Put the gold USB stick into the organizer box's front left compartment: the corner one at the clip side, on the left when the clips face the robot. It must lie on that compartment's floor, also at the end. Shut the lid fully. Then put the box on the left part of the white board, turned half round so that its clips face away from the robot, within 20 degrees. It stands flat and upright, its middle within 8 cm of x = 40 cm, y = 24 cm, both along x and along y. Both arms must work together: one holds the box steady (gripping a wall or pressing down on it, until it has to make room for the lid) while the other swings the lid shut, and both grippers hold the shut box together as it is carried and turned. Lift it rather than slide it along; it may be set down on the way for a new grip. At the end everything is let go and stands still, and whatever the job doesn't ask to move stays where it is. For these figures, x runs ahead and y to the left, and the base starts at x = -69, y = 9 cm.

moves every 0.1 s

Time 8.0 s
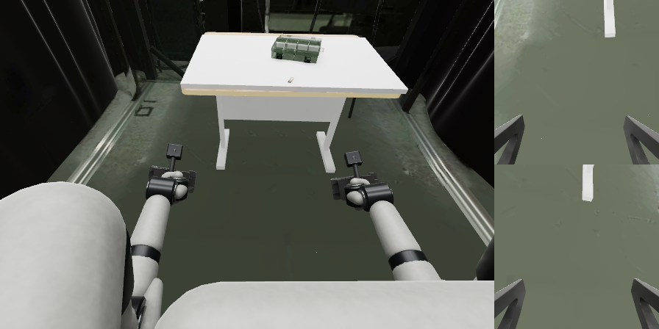C546 R588659378516568572597477501089e576602262 L442654381485565574598521501089e455602263

R500493500e500493500 L500493500e500493500 B500500498
R501486500e500486500 L500487499e499486499
R500481500e500480500 L500482499e499481499
R500479500e500479500 L500480499e500479499
R500479500e500478500 L500479499e500479499
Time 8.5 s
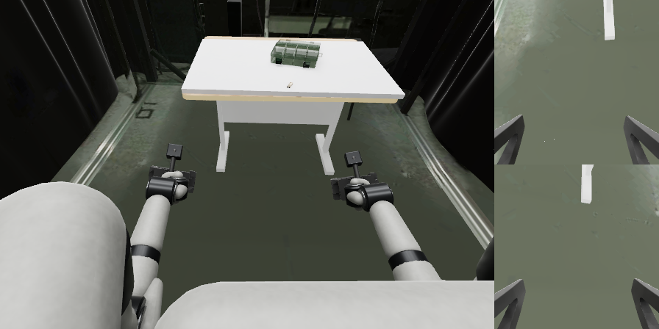C546 R588659378516568572597477501089e576603262 L442654381485565574598521501089e455602263

R500479500e500478500 L500479499e499478499
R500479500e500478500 L500479499e499478500
R500479500e500478500 L500479499e499478499
R500479500e501478500 L500480499e500479499
R500479499e501478500 L500480499e500479499
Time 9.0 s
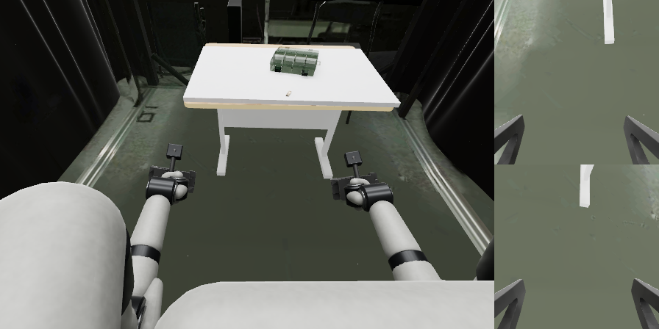C546 R588659378516568572597477501089e576603262 L442654381485565574598521501089e455602263

R501479499e500479499 L500480499e499479499
R501479499e500478500 L500479499e499478499
R500478500e500478500 L500479499e499478499
R501479500e501478500 L500479499e500478499
R501479500e501478500 L500479499e500479499
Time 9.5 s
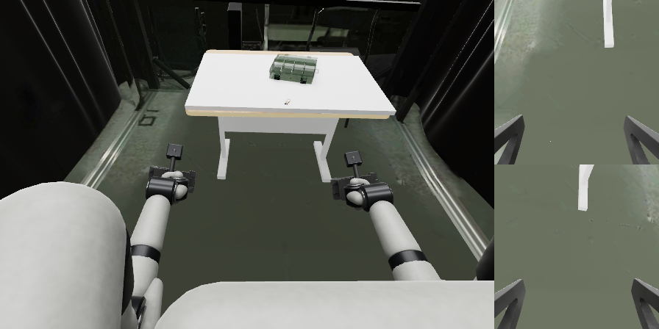C546 R588659378516568572597477501089e576603262 L442654381485565574598521501089e455602263

R501479499e501478500 L500480499e500479499
R500479499e500478500 L500480499e499478500
R500479500e500478500 L500480499e499478499
R501479500e500478500 L500479499e499479499
R501479499e501478500 L500479499e500479499
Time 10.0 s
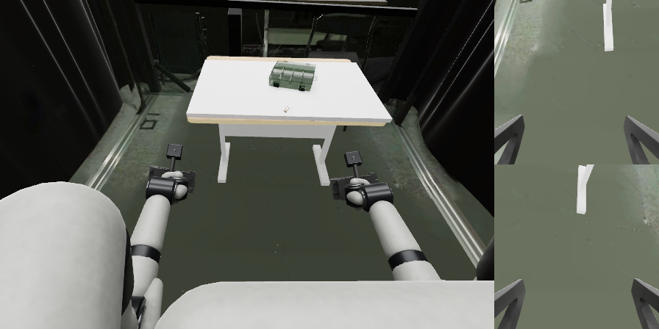C546 R588659378516568572597477501089e576603262 L442654381485565574598521501089e455602263

R500479499e500478499 L501480499e500478499
R500479500e500478500 L500480499e499478499
R501479500e500478500 L500479499e499479499
R501479499e501478500 L500479499e499479499
R500479499e501478499 L500480499e500478499
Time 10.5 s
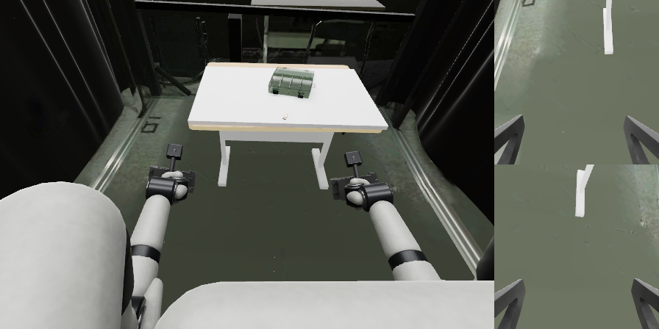C546 R588659378516568572597477501089e576603262 L442654381485565574598521501089e455602263

R500479499e500478500 L500480499e500478499
R501479500e500478500 L500479499e499478499
R501479500e500478500 L500479499e499479499
R500479499e501479500 L500480499e499479499
R500479499e500479499 L500480499e500479499
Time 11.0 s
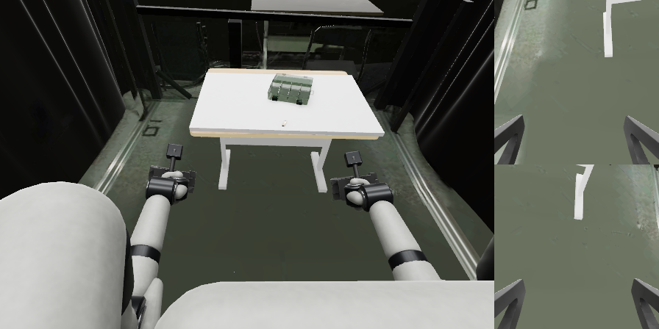C546 R588659378516568572597477501089e576603262 L442654381485565574598521501089e455602263

R501479500e500478500 L501480499e500478499
R500478500e501478500 L500480499e499478499
R501478500e501478500 L500479499e499478499
R501479499e500478500 L500479499e499478499
R500479499e500478500 L501479499e500478499
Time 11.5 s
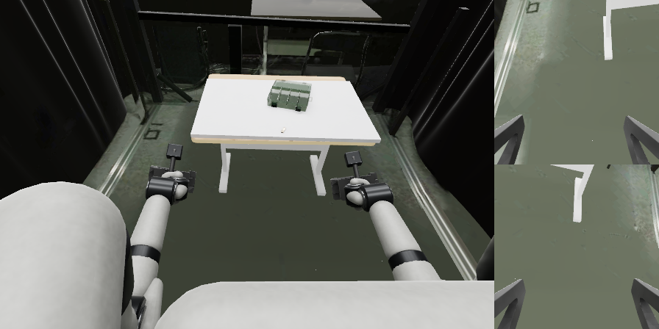C546 R588659378516568572597477501089e576603262 L442654381485565574598521501089e455602263

R500479500e501478500 L501479499e500478499
R501481500e501481500 L500482499e499481499
R501488499e501488500 L500489499e499488500
R501495499e500493500 L501496499e500493500
R501499499e499496500 Le500496500
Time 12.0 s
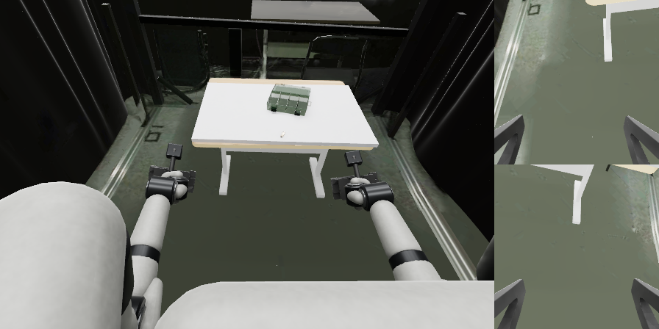C546 R588658378516568572597477501089e576603262 L442654380485565574598521501089e454602263

Re500498500 Le500498499
Re500499500 Le500499499
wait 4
R500499499 L503500495499505500460
R500499497500499500500 L507499491498509500460
R500498495500497501500 L515498482495520500463
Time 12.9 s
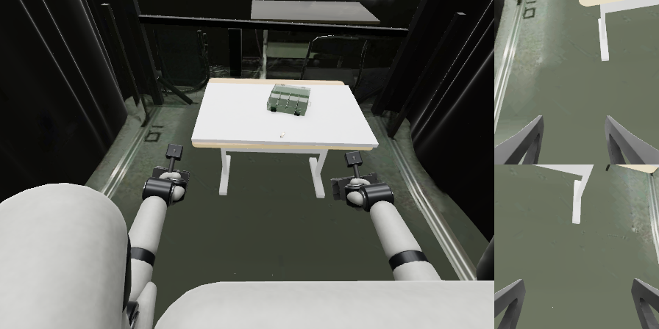C546 R588659377515568572597477501089e576603261 L443653379492566575597521492048e450601261

R500497492500495501500 L522499474492528500484
R498497488500493502500 L522501467491532502500
R498497486500491502500 L521501465491533503500
R498497482499489503500 L524499465492534504500
R500496479499489503500 L524497466492533504500
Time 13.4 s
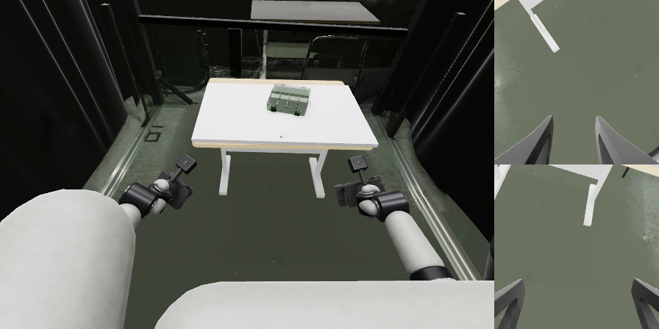C546 R587657371503568573597480515089e583602253 L456653364528576559576519439038e431591253

R500495478500488502500 L523496467493533506500
R498496477499486503500 L522494470495534507500
R498497475499486503500 L522492471496534507500
R499494476499487502500e517492476 L523493470495534507500
R496495476499486503500 L525493469496534508500
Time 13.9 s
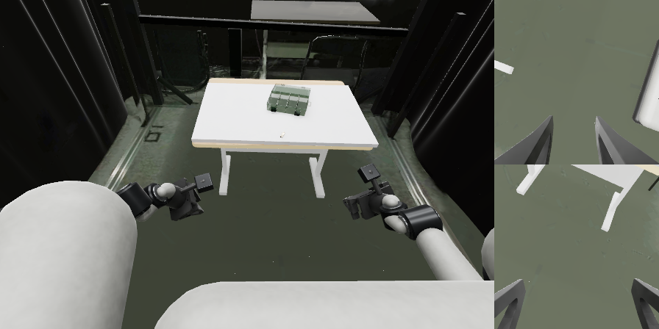C546 R587654360484568572592484536089e593599242 L468653348545585528526517405038e420578255

R495496476499486503500 L526492470497534508500
R498496475498486503500 L527492470498533508500
R496496475498486503500 L527493471499533508500
R496495476498486503500 L530493470500534508500
R495496475498486503500 L531493471501534508500
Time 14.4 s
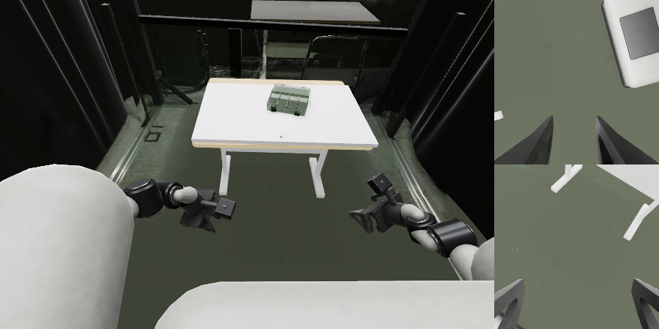C546 R587652349464568564581489557089e601594233 L482652332539592498465513407038e419573260

R496495475498486503500 L534492471502534508500
R495495475498486503500 L535491472503533508500
R495495475498486502500 L536491472504533507500
R495495475498486502500 L537491472505533506500
R495496475497486503500 L538492472506533506500
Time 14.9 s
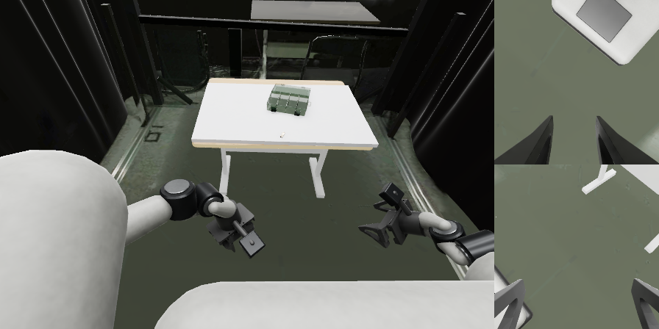C546 R586649338448567553566493575089e606588227 L499650316520597485418509444038e424574265

R495496475497486503500 L539492472506534506500
R496496477498487502500 L540491472507534505500
R498497477497488502500 L540491473508533504500
R498498479497489502500 L539492473508533503500e523500523
R499497482498490502500 L540492473508533502500e526497527
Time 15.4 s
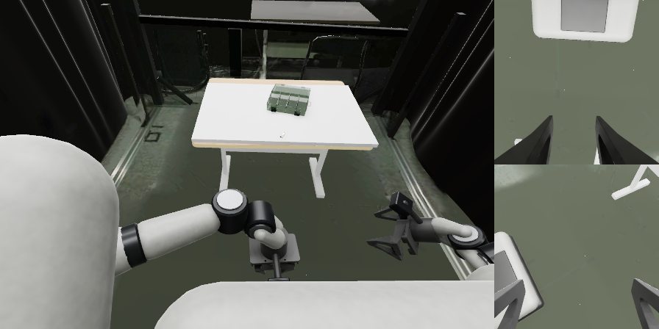C546 R585646328436566539549497587089e608584223 L519648299504599489400505502038e434578273

R498498485498492502500 L537492479510531502500
R498498488498494501500 L536492480510530501500
R499499492498496501500e496503496 L528494482507522500500e523494520
R499498495e495504497 L518496490505514500500e516488520
R499499497 L508496503504505500500
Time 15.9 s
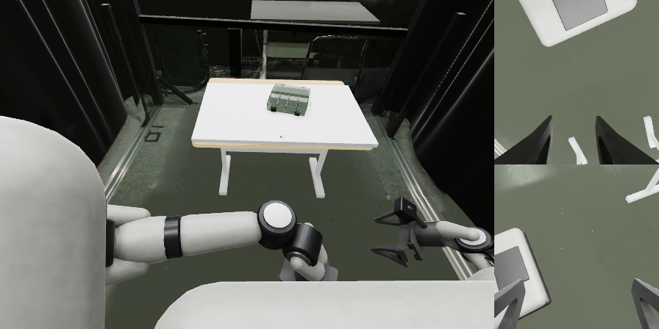C546 R585646324432566533543500590089e608584222 L532646290500600500409500541038e444577283

R500499498 L503498505
R499499499 L502499500
R498499498
R498499498
R499500498
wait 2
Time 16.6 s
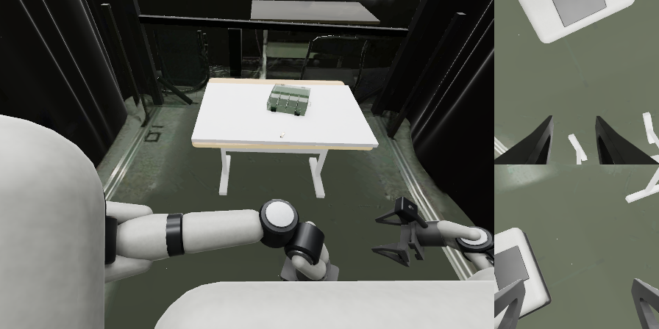C546 R585646324432566532543500590089e608584222 L532646291500600501409500541038e445576284

hold
B505500500
B510499500
B515499500
B518499500
B519499500
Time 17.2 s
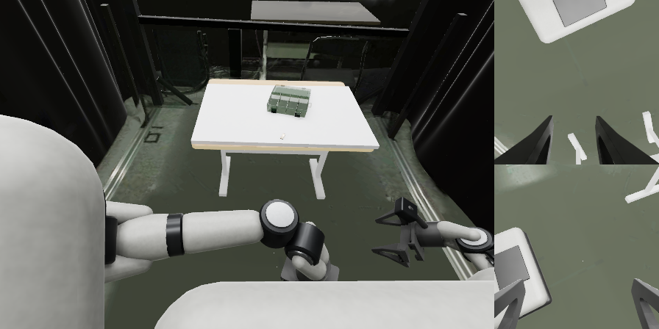C546 R585646323432566532543500590089e608584222 L532646291500600501409500541038e445576283

B519499500
B519499500
B520498500
B520498500
B520498500
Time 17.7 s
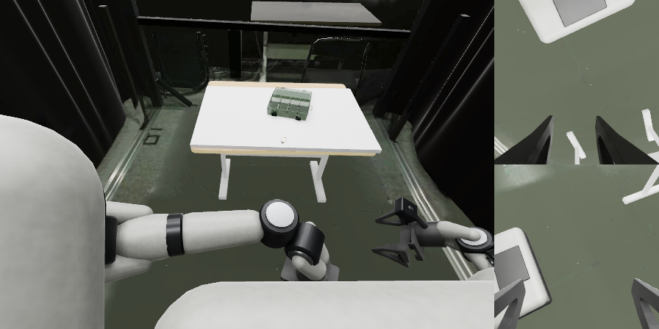C546 R585646323432566532543500590089e608584222 L532646291500600501409500541038e445576283

B519498500
B519498500
B519498500
B519498500
B519498500
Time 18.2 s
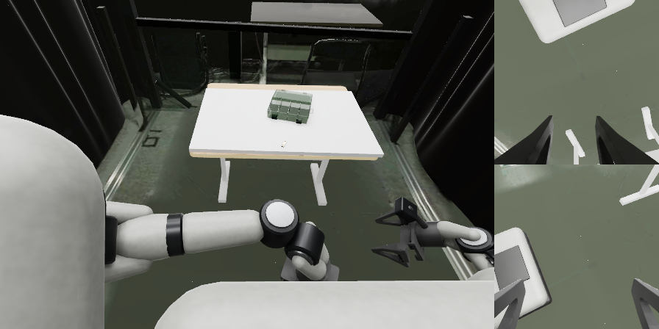C546 R585646323432566532543500590089e608584222 L532646291500600501409500541038e445576283

B519498500
B519498500
B519498500
B519498500
B519498500
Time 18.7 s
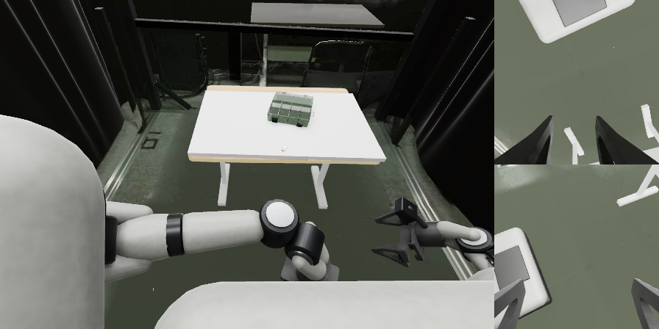C546 R585646323432566532543500590089e608584222 L532646291500600501409500541038e445576283

B520498500
B520498500
B520498500
B519498500
B519498500
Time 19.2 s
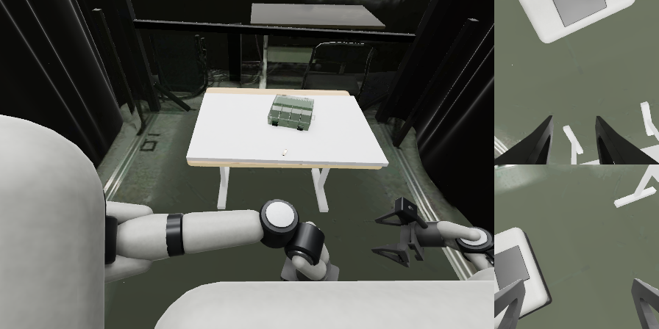C546 R585646323432566532543500590089e608584222 L532646291500600501409500541038e445576283

B519499500
B519499500
B519498500
B519498500
B519498500
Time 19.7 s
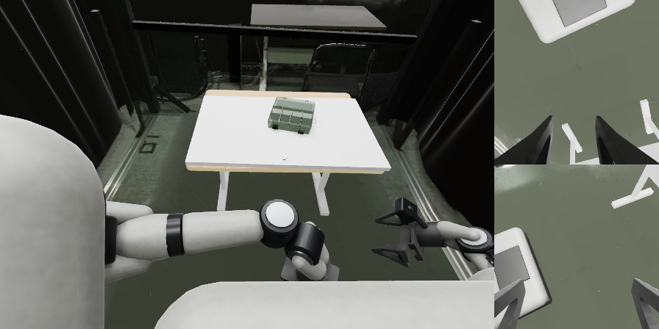C546 R585646323432566532543500590089e608584222 L532646291500600501409500541038e445576283

B519498500
B519498500
B519498500
B519498500
B520498500
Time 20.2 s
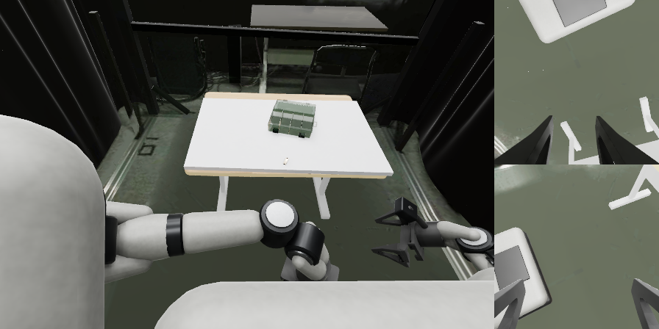C546 R585646323432566532543500590089e608584222 L532646291500600501409500541038e445576283

B520498500
B520498500
B519498500
B519498500
B519498500
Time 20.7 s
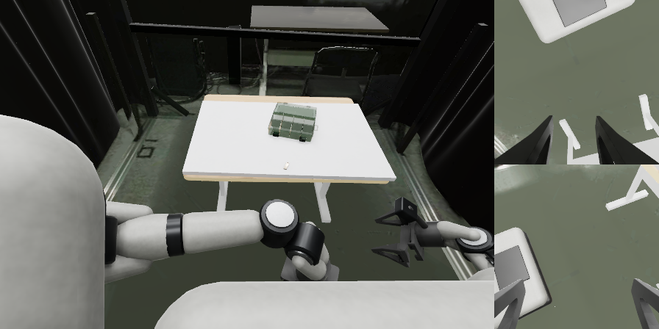C546 R585646323432566532543500590089e608584222 L532646291500600501409500541038e445576283

B519498500
B519498500
B519498500
B519498500
B519498500
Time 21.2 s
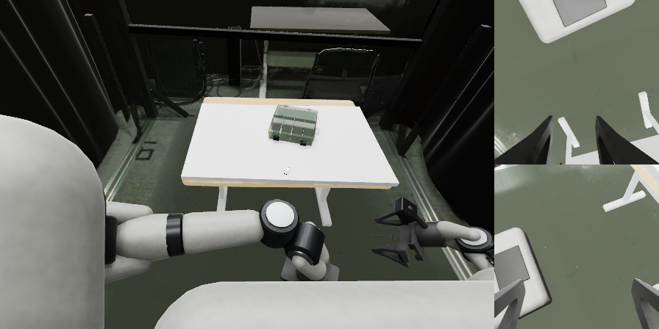C546 R585646323432566532543500590089e608584222 L532646291500600501409500541038e445576283

B519499500
B519499500
B519498500
B520498500
B520498499
